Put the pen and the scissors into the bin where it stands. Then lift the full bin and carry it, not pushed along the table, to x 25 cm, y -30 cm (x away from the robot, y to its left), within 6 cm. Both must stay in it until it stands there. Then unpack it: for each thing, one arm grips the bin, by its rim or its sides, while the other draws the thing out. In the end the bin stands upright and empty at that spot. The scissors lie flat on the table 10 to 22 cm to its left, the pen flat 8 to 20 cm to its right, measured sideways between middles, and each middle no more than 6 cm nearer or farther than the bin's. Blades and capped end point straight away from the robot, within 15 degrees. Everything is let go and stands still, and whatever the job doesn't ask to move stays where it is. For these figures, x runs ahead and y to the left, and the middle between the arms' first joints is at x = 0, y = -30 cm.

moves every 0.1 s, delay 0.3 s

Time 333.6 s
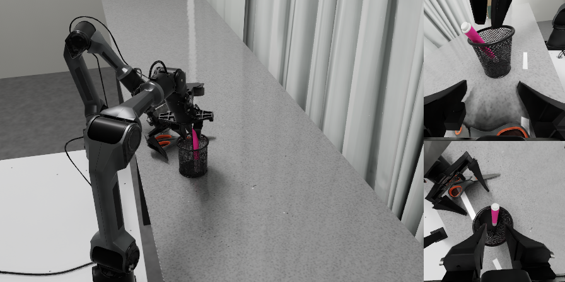C534 R486676519518594529598486487034 L477699532553543427416514447099

L508471483485504496500
L509470483486504495500
L509469482486504494500
L510469482486504494500
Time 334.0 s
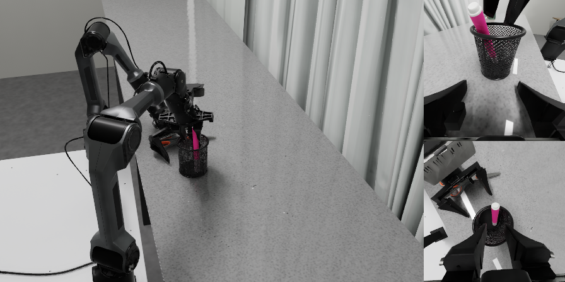C534 R486676519517594529598486487034 L479701531549542423415503447099

L508468483486503493500
L506467485487503492500
L505466487488503491500
L504465488489503491500
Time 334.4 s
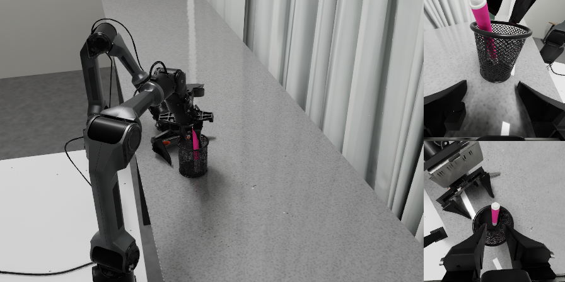C534 R486676519517594529598486487034 L481702528547541422415498448099

L504465489490503491500
L504465489490503491500
L503469490491503491500
L500476492493503494500
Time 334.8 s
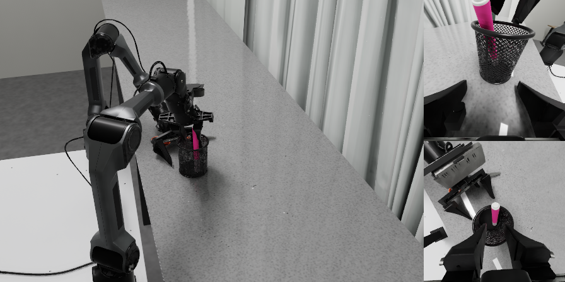C534 R486676519517594529598486487034 L481701528547539421415497448099

L499484495495502496500
L499491497497501498500
L499496499
hold
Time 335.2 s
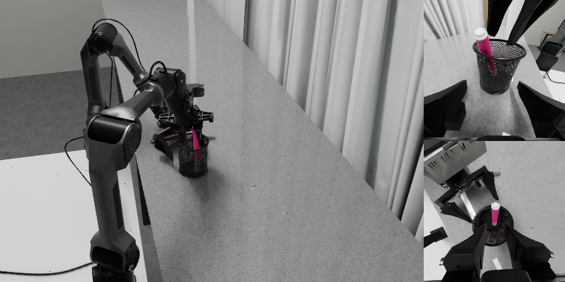C534 R486676519517594529598486487034 L482694526548531418414499449099

hold
hold
hold
L502502497499499500500
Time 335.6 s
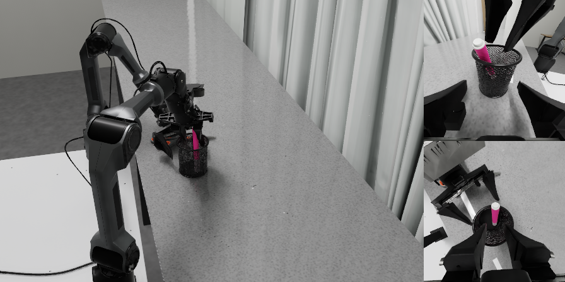C534 R486676519517594529598486487034 L482693525548529417414499450099

L503503495
R501502501 L507506488498497499500
R501505502 L510510484497495498500
R503512505500499500500 L512513481497493498500
R505518508 L512515482497493499500
R506522511 L508513486498494499500
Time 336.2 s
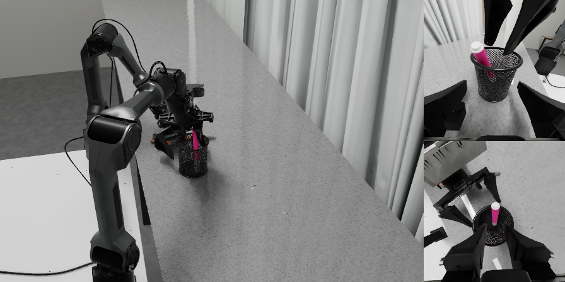C534 R486677519517594528598486487034 L485693521552525418415500447099

R507525511499499501500 L505510489498496500500
R507521509 L501506493
R506516507 L498504496
R504510505 L496503498
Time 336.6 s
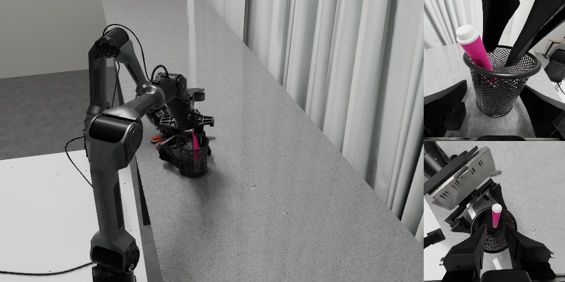C534 R487683521517595528598486488034 L488697517558523422420499440099

R503506504 L496502498
R503503503 L495502498
R502503502 L495502498
R502502502 L496502498
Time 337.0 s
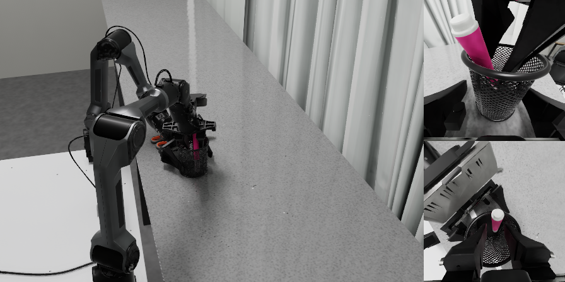C534 R488685522517595527598486488034 L489697516559522422420499440099

L497502498
L497502498
L498501499
L499500499501501499460
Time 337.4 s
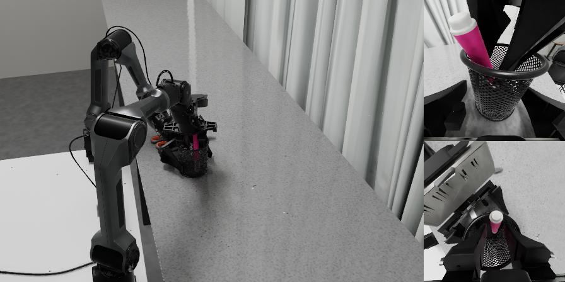C534 R489686522516595528598486488034 L488697516558522422420499440099

L500500500501500500460
L500500500500500500460
L500500500500500500460
L500500500500500500460
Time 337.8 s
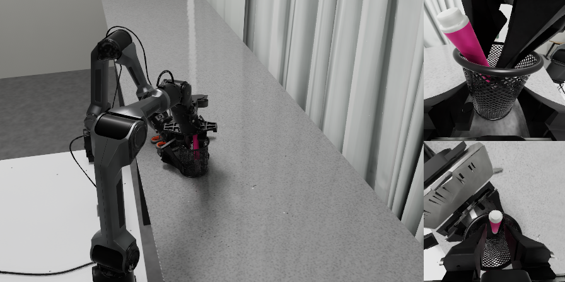C534 R489686522516595528598487488034 L488698516557522421419499441083

L500500500500500500460
R500499500500500500466
R500500500500500500466
R500499500500500500481
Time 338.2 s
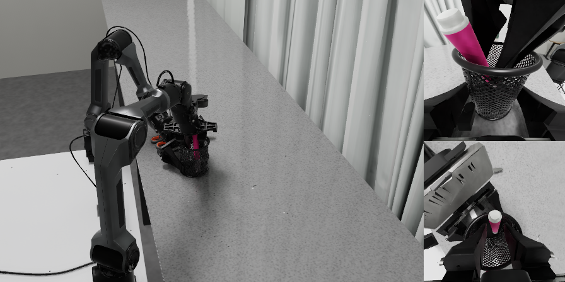C534 R489686522516595528598487488034 L488698516557522421419499441083

R500499500500500500486
R500500500500500500487
R500500500500500500487
R499495501502500499490
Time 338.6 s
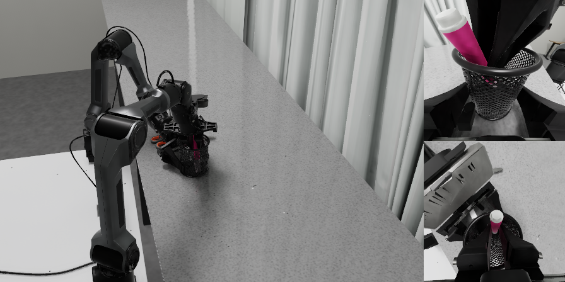C534 R489686522516595528598487488014 L488698516557522421419499441083

R499490501 L500501500
R498480502505500498490 L500502500
R497469503508499497490 L500503500
R495460503510499496490 L500504500
R494455504511499495490 L500504501
R493456504510499496490 L501504501
R494460503509499496490 L501504501
R495468501507500497490 L501504501
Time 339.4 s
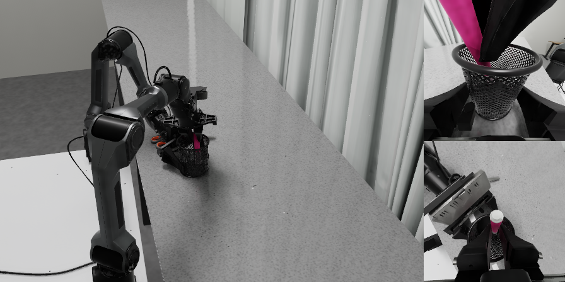C534 R488677524519591536598484488014 L488698515557521421419499442083

R496472501507500497490 L501504502
R496475501506500497490 L501504502
R497477501506500497490 L501504501
R497479501505500498490 L501504501
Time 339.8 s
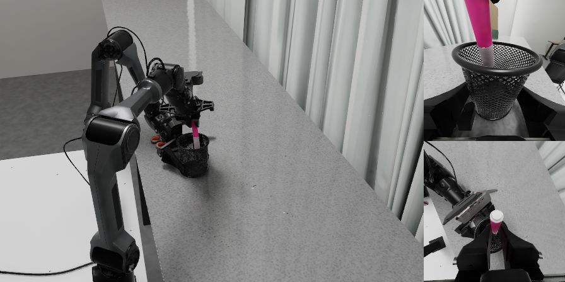C534 R487668525521588543598483488014 L488698515557521420419499442083

R498481500505500498490 L501504502
R498484500504500498490 L500504501
R498485501504500498490 L500504501
R498484501504500498490 L500503501
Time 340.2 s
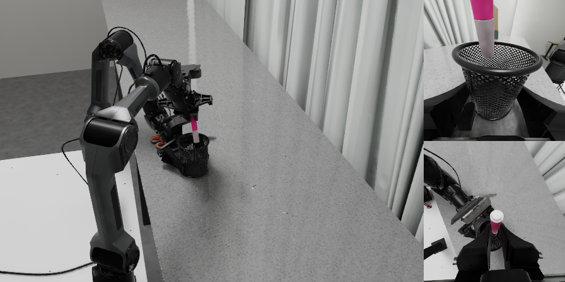C534 R487663525522586546597482487014 L488697515557521420419499442083

R498483501504500498490 L500503501
R498485501504500498490 L500503501
R498488500503500498490 L500503501
R498490500503500498490 L500503501
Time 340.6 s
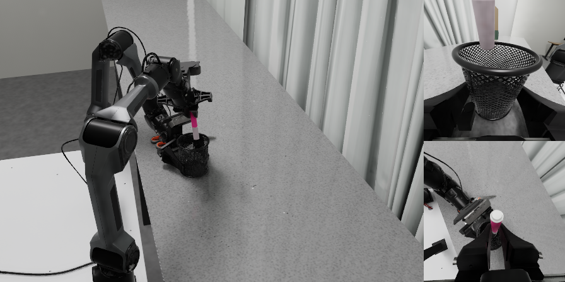C534 R486661525523585548597481487014 L488697515557521421419499442083

R499491500503501498490 L500503501
R499491500503501498490 L500503501
R499492500 L500503501
R500494501 L500502501
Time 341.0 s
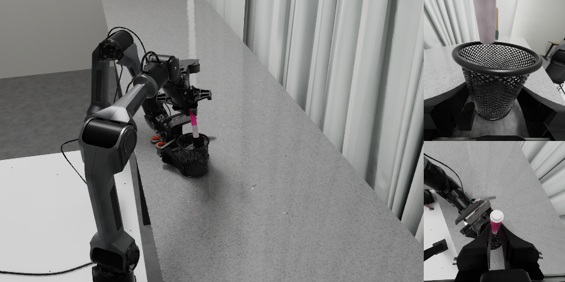C534 R486659525523584549597481487014 L488697515557521421419499442083

R500496501 L500503501
R501498502 L500503501
R500499502 L500502501
L500502501
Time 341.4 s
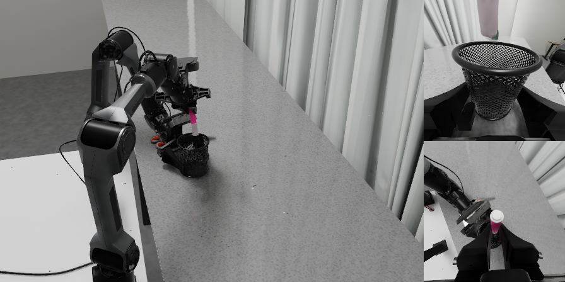C534 R486658525524583550597480486014 L488697515557521421419499442083

L500503501
L500503501
L500502501
L500502501
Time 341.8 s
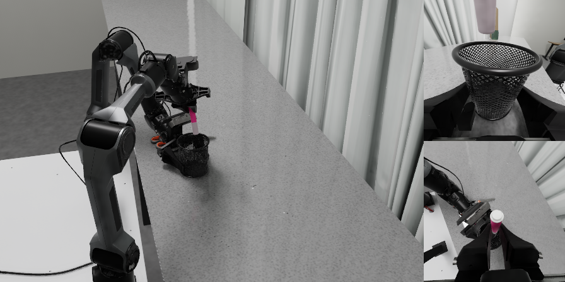C534 R486658526525583550597480486014 L488697515557521421419499442083

R500499496498498499490 L500502501501500501518
R500498493497496497490 L500502501501500501518
R499496485494492492490 L500502501501499501515
R498495478491489489490 L500491498497501497500
R498498472487486486490 L497484501496501496500
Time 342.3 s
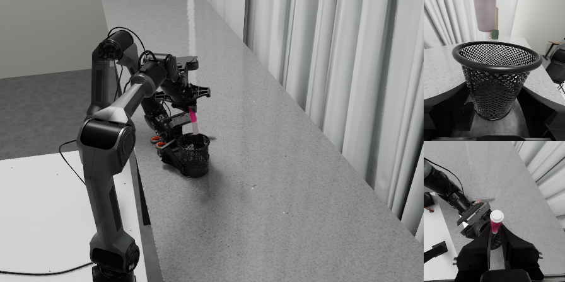C534 R486657525525583551597479487014 L488701516557526422420499441098

R498501471485485485490 L494483506497501497500
R499507472484484485490 L486482518500501499500
R499511474483484486490 L479482526503501501500
R500511482487489491490 L482487519502501502500
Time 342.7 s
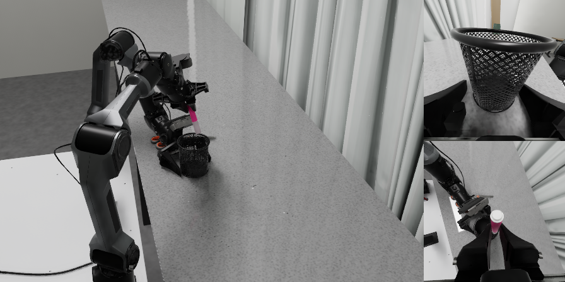C534 R485654519530582548594465502014 L487701518558526423420499440099

R500515483486489491490 L481492515505498504500
R501518482485488490490 L478494513507494505500
R501523481482486488490 L475496511509488506500
R502526481481485487490 L474499507510484507500
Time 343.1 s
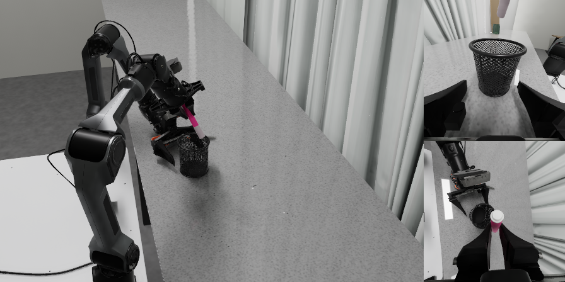C534 R485655513534583544586454520014 L481696524557529423419501441099

R503527482481484487490 L478501508510482509500
R504528482481484488490 L482502512510481511500
R505526484482484488490 L485499516510483513500
R506526484482484487490 L485497518510485514500
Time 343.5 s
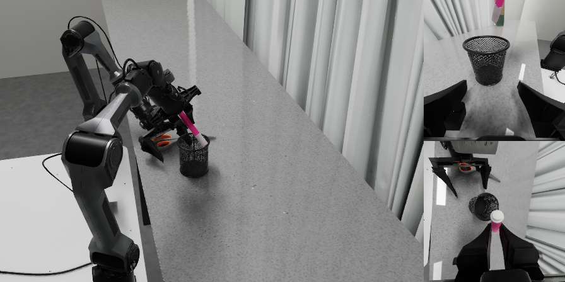C534 R484661507539585536574448542014 L472695527564541435427506432099

R507526484481483487490 L486489522509486515500
R507526483481483487490 L485483524508487515500
R507524483481484488490 L481480526508490516500
R507523484482485488490 L476480527508494516500
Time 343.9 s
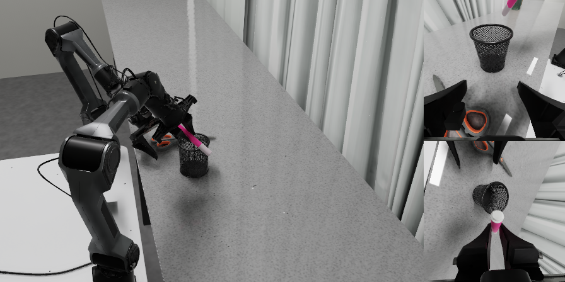C534 R485668502544584531558447562014 L467693533568556452440506420099

R507519486485489491490 L480484521507497513500
R507519487485490491490 L479485522506498512500
R508520486484489491490 L478484524506497511500
R508519486485490491490 L478485522506498510500
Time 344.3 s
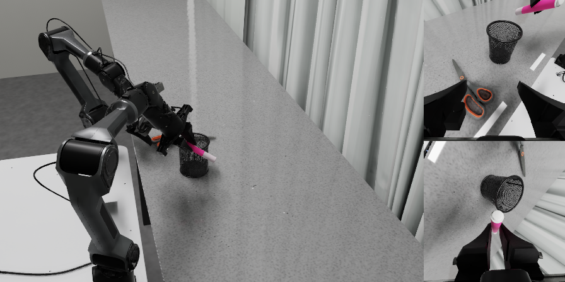C534 R486673499549583528539451578014 L459686541563568463447502415099

R509521484483488490490 L480488519505498510500
R510522483481487489490 L482491517505498509500
R510524481479485488490 L488495510504499506500
R511525481478484487490 L494499505503500504500
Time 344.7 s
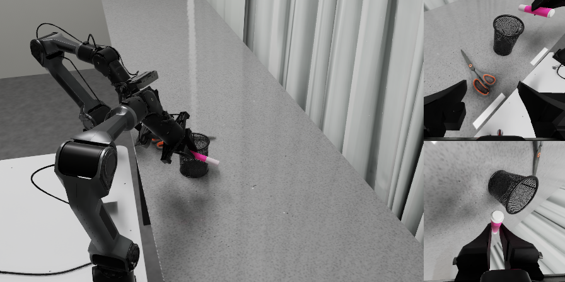C534 R487677496552581526525456586014 L453681548557575467450500413099

R511524480478484487490 L499500502502500503500
R512523480478484487490 L502501502502500503500
R512522479478484487490 L502501501502500503500
R513522479477484486490 L502501500502500503500
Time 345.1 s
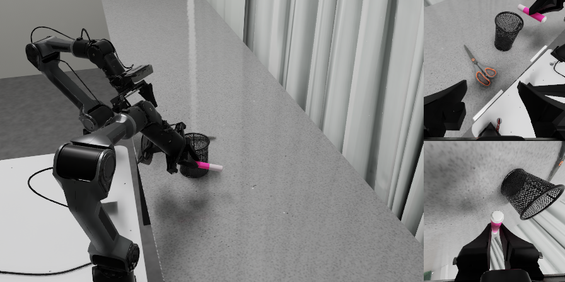C534 R489682492557578524504468595014 L449678550556577468451499413099

R513522479478485487490 L501502500502500503500
R514522479478486487490 L501503500
R512526481481490490490 L501502501
R511528483484494492490
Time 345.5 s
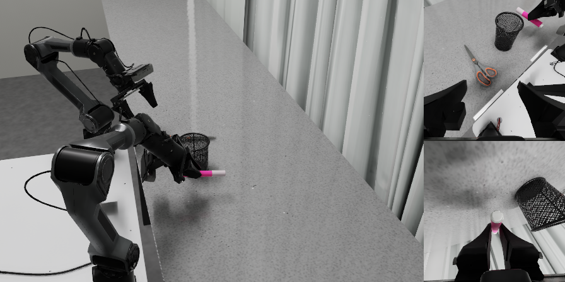C534 R491688488562574525482483597014 L449678551555577468450500413099

R510523485487498494490
R510523486489501495490
R510523487489502496490
R509524486490503497490
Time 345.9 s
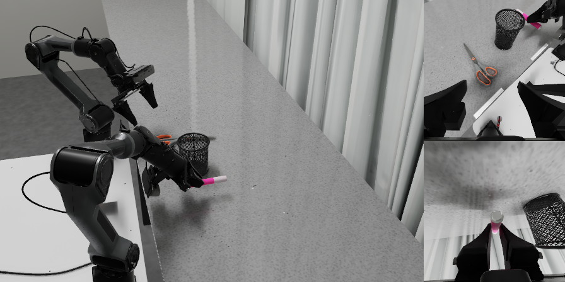C534 R492693486564572527469492595014 L449678551554579469450500413099

R509521486490503497490
R509520486490504497490
R510517486489504497490
R510517485489504497490
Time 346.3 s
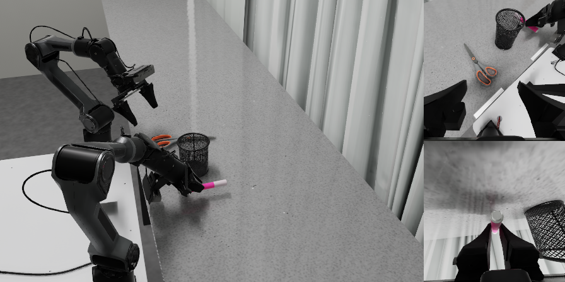C534 R492697486564571528468492594014 L449679551554579469451500413099

R509518485489503497490
R509518484489503497490
R509515484489504496490
R510512484489504496490
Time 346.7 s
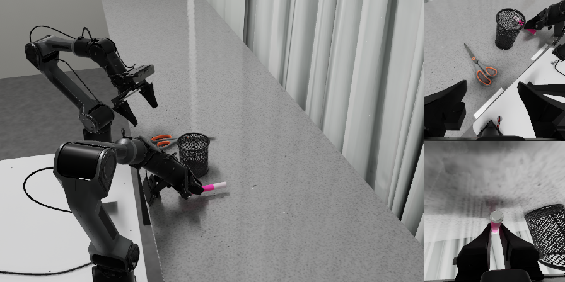C534 R491699487564572528468492594014 L449679551554579469451500413099

R510511484490504496490
R509511484489504496490
R509511484489504497490
R509507485491504497490
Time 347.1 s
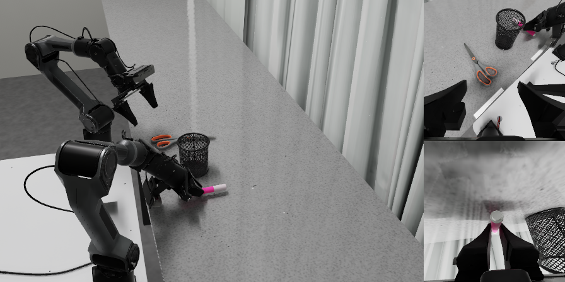C534 R492701487564572528468492594014 L449679551554579469451500413099

R507504487493503497490
R505502491495502498490
R503501494497501499490
R501501496
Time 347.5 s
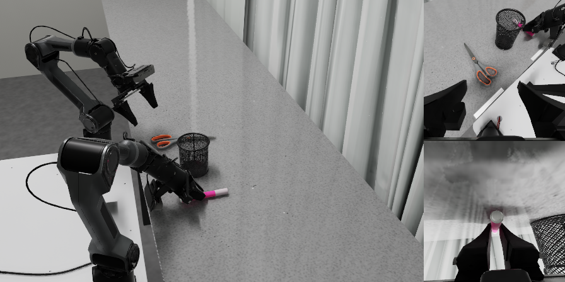C534 R493702485566572522470498595014 L449679551554579469451500413099

R500501498
hold
hold
hold
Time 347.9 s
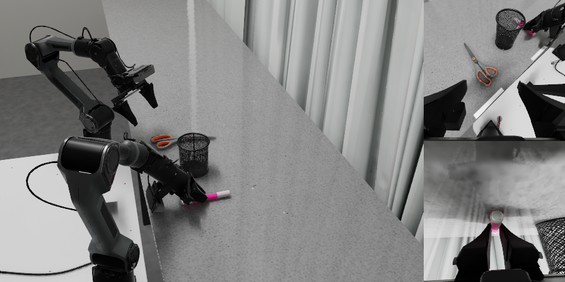C534 R494702484567572520470501595014 L449679551554579469451500413099

R500501499500501500531
R500501499500501500531
R500500500500500500524
R500499502501500500505
R500499502
R500499502
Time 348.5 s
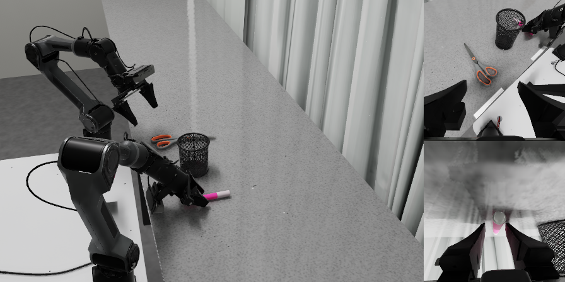C534 R494703483567572519471502596044 L449679551554579469451500413099

R500499502
R498494501
R497489501
R493477500
R491466500
R488457499
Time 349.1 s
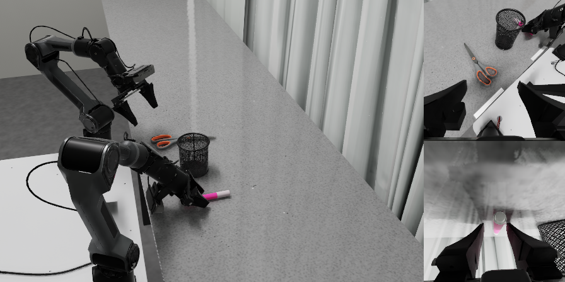C534 R493702482567572519471502596044 L449679551554579469451500413099

R487454498
R485452497
R485451497
R487459498
